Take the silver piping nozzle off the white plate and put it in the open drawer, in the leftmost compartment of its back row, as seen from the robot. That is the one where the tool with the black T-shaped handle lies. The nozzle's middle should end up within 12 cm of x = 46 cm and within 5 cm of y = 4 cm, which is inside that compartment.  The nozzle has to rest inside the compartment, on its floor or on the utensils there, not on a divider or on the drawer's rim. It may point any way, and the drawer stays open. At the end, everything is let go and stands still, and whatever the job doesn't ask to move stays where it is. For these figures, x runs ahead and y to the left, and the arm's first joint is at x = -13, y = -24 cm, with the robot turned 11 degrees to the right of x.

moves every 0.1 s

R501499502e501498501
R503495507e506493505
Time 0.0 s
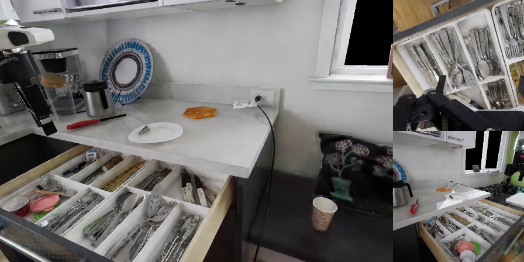C523 R416551371514599504433507574088e327496280

R506490516501499501500e513486511
R511484528501498502500e522476519
R516479541501497504500e532467529
R520476554501497505500e542459541
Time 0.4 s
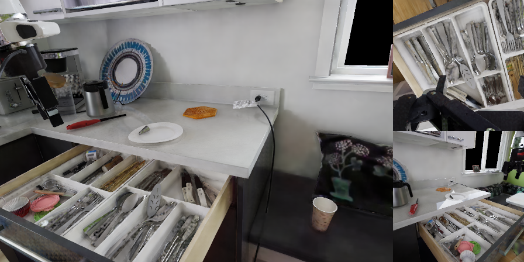C523 R418547377514599506431506573088e331492283

R525476566501497507500e551455552
R529479578501496507500e559454563
R533483588501496508500e566457573
R535490597500496508500e570463582
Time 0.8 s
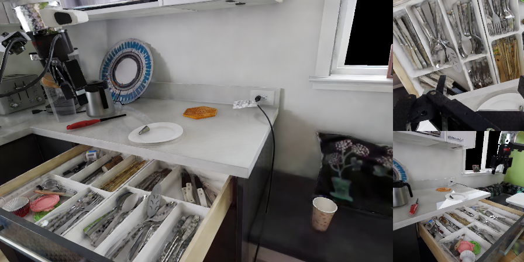C523 R425542397509599508428501570088e345481297

R536498604500495509500e573471590
R535507610500495509500e574482596
R534517613500496509500e573494600
R531526614501496509500e570506601
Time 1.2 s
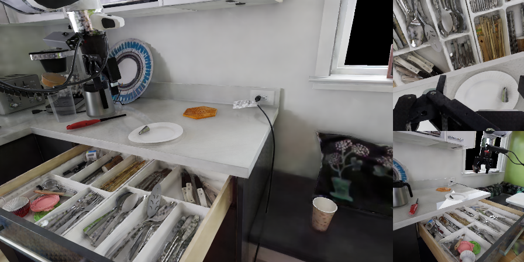C523 R433545427501600510425495566088e364476321

R528535613501496508500e565517601
R524542609501496508500e560528598
R519548604501496507500e553537593
R514552597501496507500e547543587
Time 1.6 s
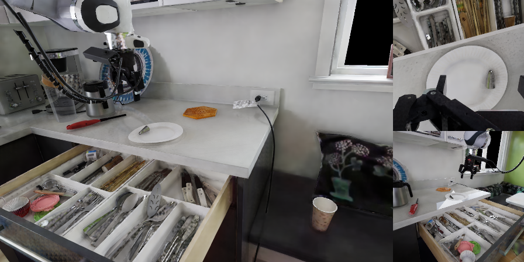C523 R438559456494599510423489563088e380481347

R510553588501496506500e540548578
R507552578501497505500e533549569
R505547567501497504500e526547558
R503540556502498504500e520543547
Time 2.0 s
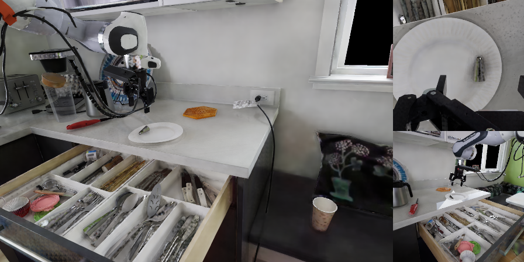C523 R439576476489599509422486561088e389493365

R502530544502498503500e515535536
R502517531502499502500e510525524
R502506519e506515514
R502498512
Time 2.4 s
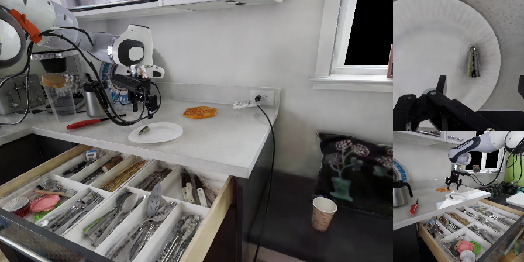C523 R439584484487599509422484560088e392501373

R501494507
R500494505
R499495504
R499497503
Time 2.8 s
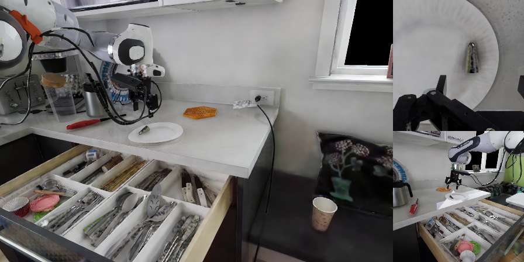C523 R440583486487599510422484560088e392501373

R499498502
hold
hold
hold
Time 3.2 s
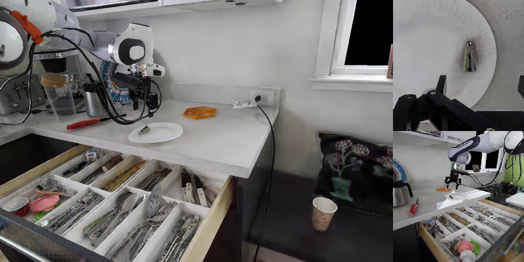C523 R439582486487598511422483560088e392502374

hold
hold
hold
R500515497500498500460
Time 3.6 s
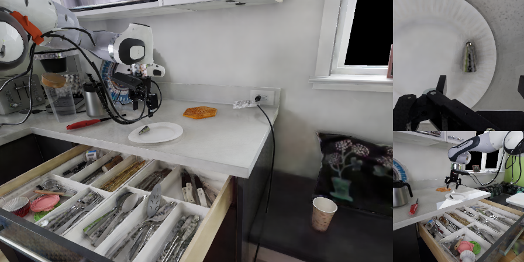C523 R439582486486598511422483560086e392502374

R500530496500496500460
R500540495500496500463
R499544498501497500473
R497543500501499499483
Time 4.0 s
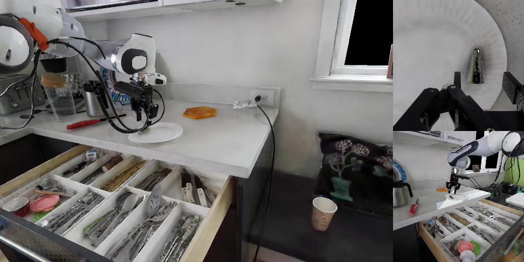C523 R439593485485599509419483557052e393504376

R497533501502500499490
R496523501
R496513501502500499493
R496506500
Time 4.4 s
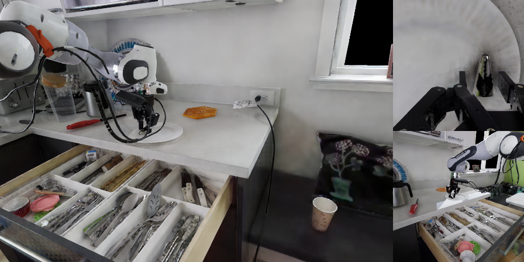C523 R439600486485599508419483557042e394506377

R496503500502500499488
R497502500502500499491
R497502499502500499494
R497502499
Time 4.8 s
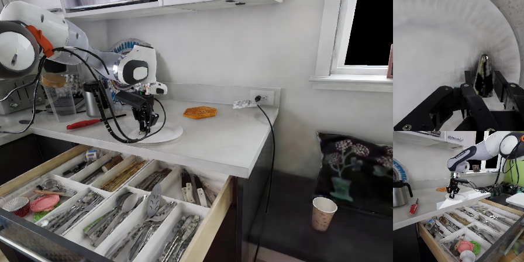C523 R439600486485599509419483557032e394506377

R497502499
R496501498
R496500497
R496500497
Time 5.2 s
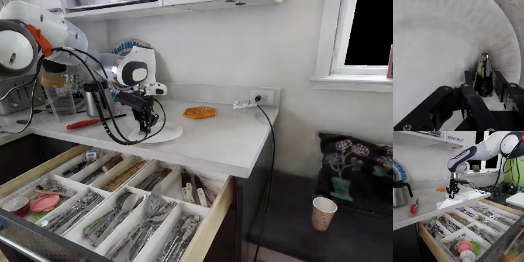C523 R439601486486599510419483556032e393505377

R497500497
R498500497
R500500498500500501468
R501500499500500500468
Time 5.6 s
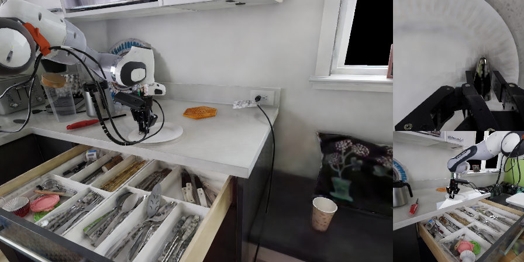C523 R438601486486599510419483556025e393504376

R501500500500500500471
R501499501500500500479
R501499501500500500479
R501499501500500500479
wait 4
R501493501
R501487501
R501470501
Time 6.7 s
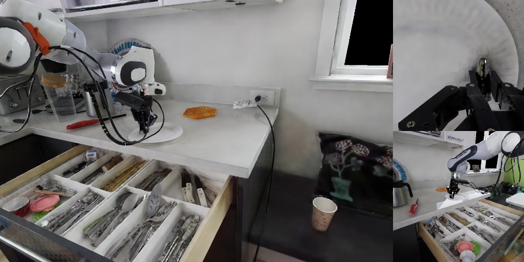C523 R438600486486598511419482556021e393504375

R501454500
R500436499
R500425499
R500443498
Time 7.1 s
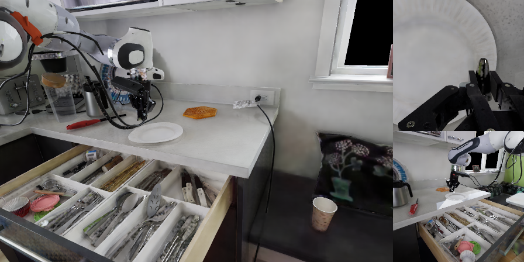C523 R438583486486598512418481555021e392501373

R501466499
R502489499497502500490
R502501500497503500490
R502503500497503500490
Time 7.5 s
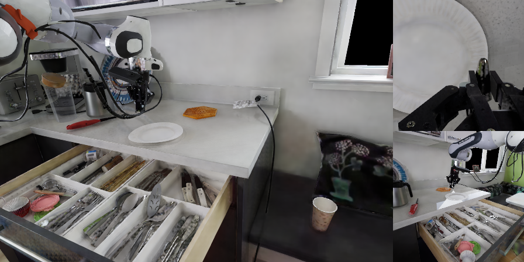C523 R437576485485598512418481554021e391499372

R502503501498503500490
R503501502498502499490
R503500502
R503500502
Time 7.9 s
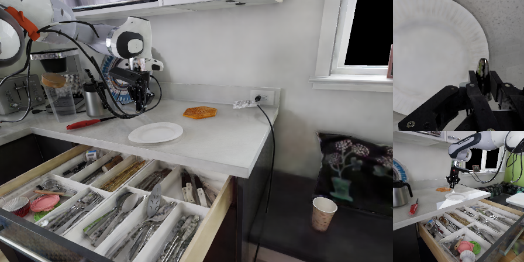C523 R438577486485598511419482556021e392500373

R502500501
hold
hold
hold
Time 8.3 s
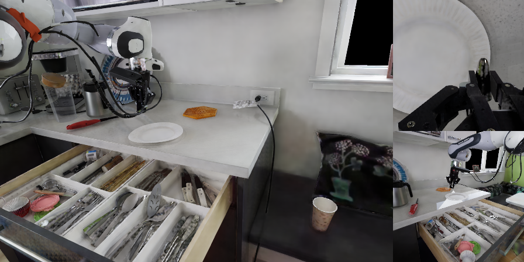C523 R438577486486598510419483556021e392501373

hold
hold
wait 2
R493501500e497497499
R474505502500497500490e489493497
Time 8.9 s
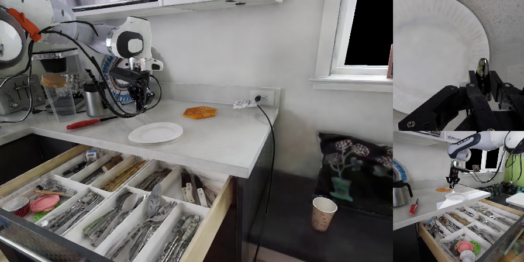C523 R437577486486599510419483556021e391501373

R446511503499493500490e478485494
R414518500499489499490e466477489
R389524493500485498490e456468480
R373527479500483497490e449460469
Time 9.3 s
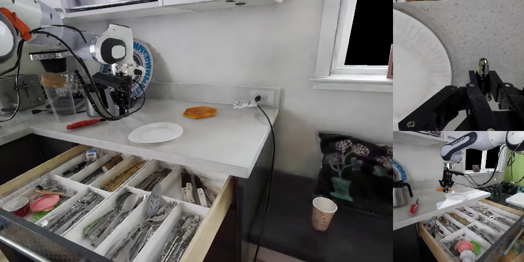C523 R413583490485599506413483546021e384498374

R368528461500482497490e449457459
R410519460501487497490e464464462
R418519449502487497490e468465456
R425520442502487497490e472467453
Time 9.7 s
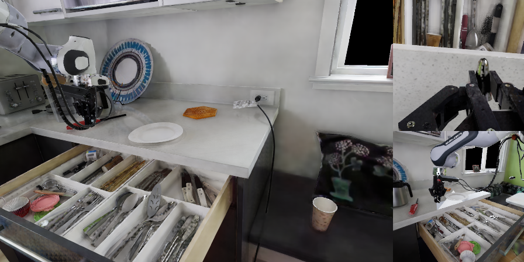C523 R378591483486599502406486531021e371491368

R424522437502486497490e474469452
R432520439502487497490e478473454
R454514449503490498490e485478461
R480506465503495499490e493484470
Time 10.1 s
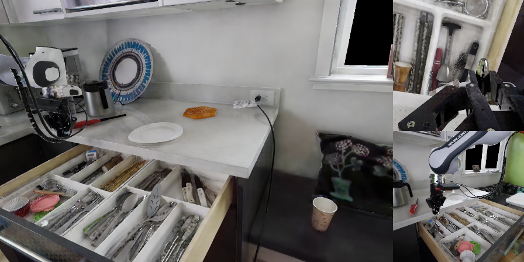C523 R356597469487599500403488519021e365485360

R499500478503498499490
R507497487
R508497492
R505498494
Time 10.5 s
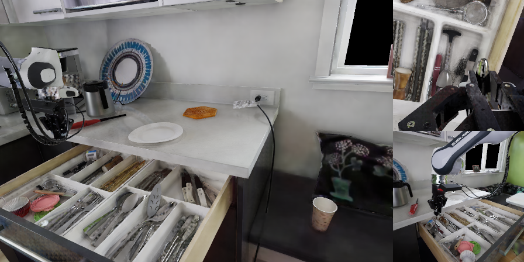C523 R356597467488599500402488519021e364484357

R504499494
R503499494
R502498495
R501498497
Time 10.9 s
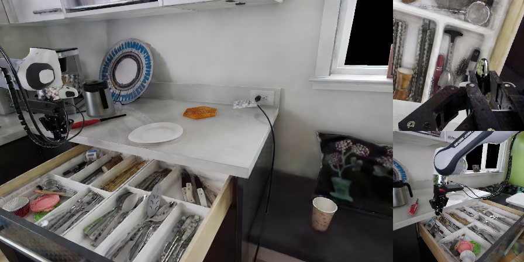C523 R357597465488599502402488518021e364483355

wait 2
R500501502
R500502502
R500502502
R500502502
R499502502
R499502502
R499502502
R499516503
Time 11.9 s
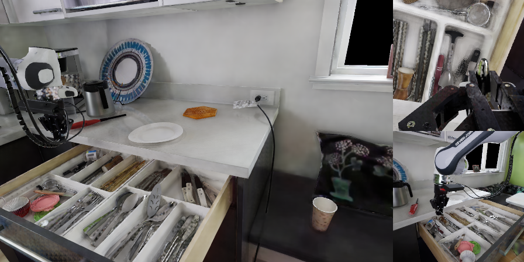C523 R357597465488599503402488517021e364483354

R499531503
R498544503
R498538502
R497539502
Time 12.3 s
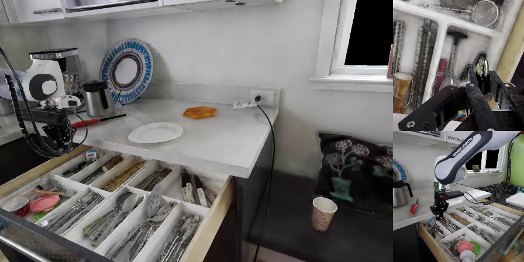C523 R358608465489599502402489517021e364485359

R496539503
R495543503
R495533502
R494536502
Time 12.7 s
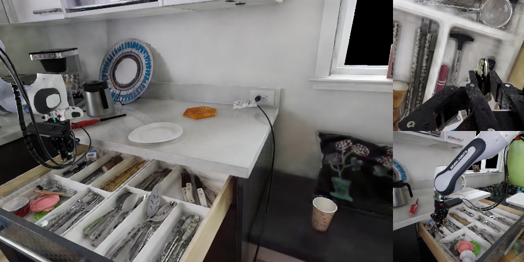C523 R358619465490600502402490517021e364489365

R494536502
R493536502500501503490
R493534502500501503490
R492529503500501503490
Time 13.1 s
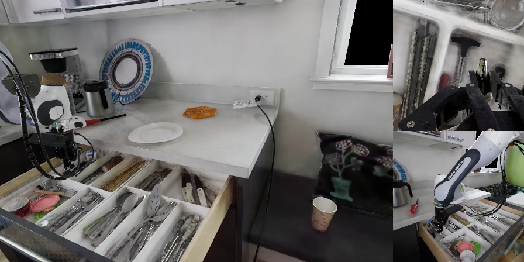C523 R358630465490600502402490517021e364493371

R492524503500501503490
R492518504500502503490
R492514505500502503490
R493511505500501503490
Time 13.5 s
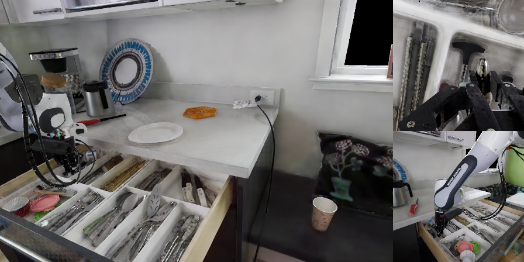C523 R358636465490600502402490517021e364495374

R493508506500501503490
R493507506500501503490
R493508506501501503490
R493508506501501503490
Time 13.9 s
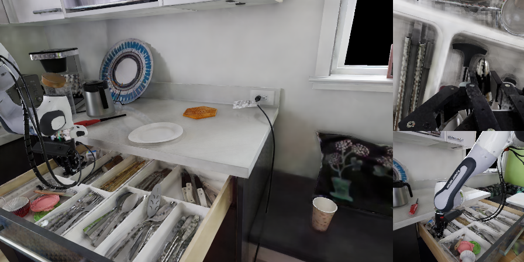C523 R358638465490600502402490516021e363496375

R493507505500501503490
R493505505500502503490
R494503505500502503514
R494501505500502503511
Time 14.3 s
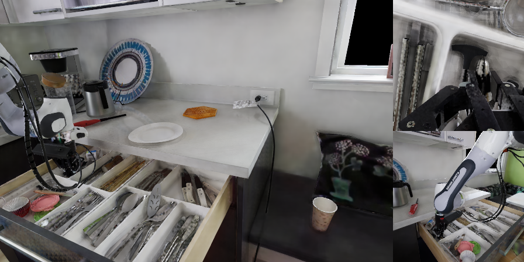C523 R358640465490600502402490517024e363497376

R494500505500501503511
R494500505500501503505
R494500504500501503500
R495501504
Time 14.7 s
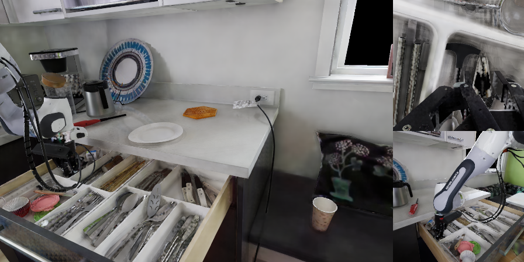C523 R357640466489599503402489517033e363498377

R497500503
hold
hold
hold
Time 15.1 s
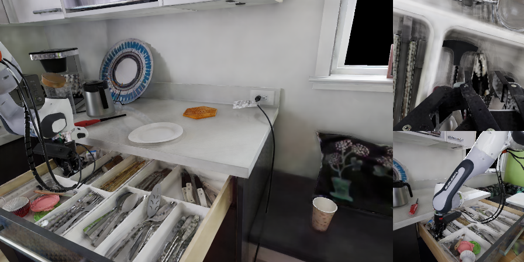C523 R356640467488599503402487517033e364498377

hold
R499500498
R499500498
hold
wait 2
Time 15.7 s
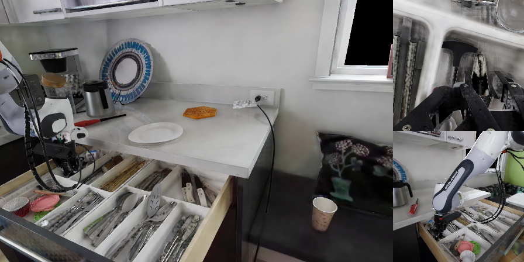C523 R356640466488599502402487517033e364498377

R501488499
R502477499
R503454498
R504433495
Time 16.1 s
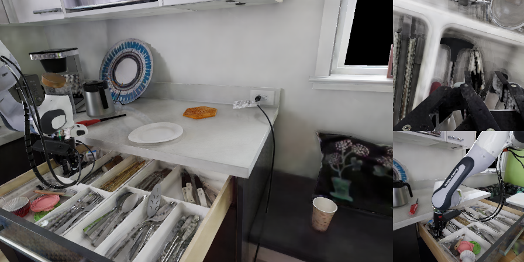C523 R355635467487599502402487517033e364496375

R506417492500501499540
R508410488500501498540
R509434488500502498540
R509461488500502497540
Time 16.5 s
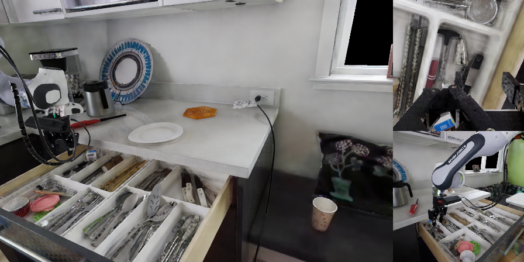C523 R355612467485599502402484516058e364488364

R508487489500502496534
R508502489499502496525
R508505491499502496516
R508503493500502496506
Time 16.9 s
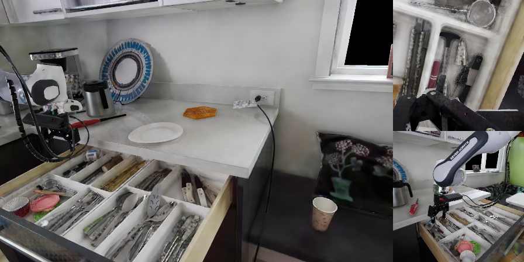C523 R356611465485599502402485516088e364486361

R506501496500502497500
R503499498501502498500
R501497500
R500497500
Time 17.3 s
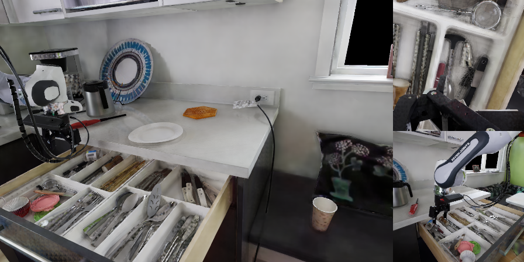C523 R358611465488599502402487518087e364486361

R499497500
hold
hold
hold
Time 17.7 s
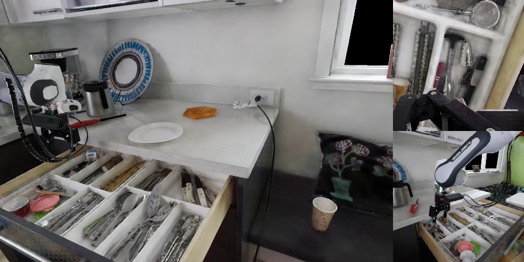C523 R357610464488599502402488518087e364485360

hold
hold
hold
hold
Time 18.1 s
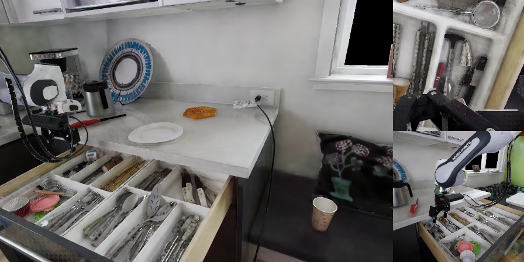C523 R357610464488599502402488518087e364485360

hold
hold
hold
hold
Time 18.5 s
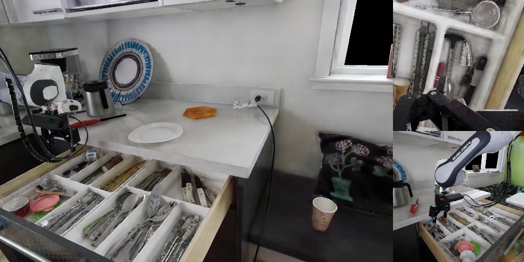C523 R357610464488599502402488518087e364485360

hold
hold
hold
hold
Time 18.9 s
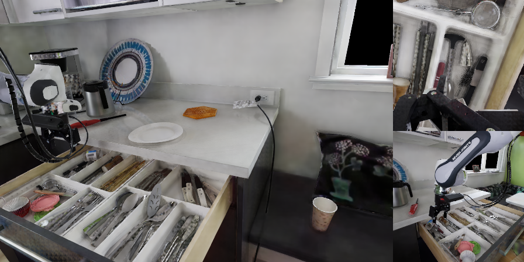C523 R357610464488599502402488518087e364485360

done
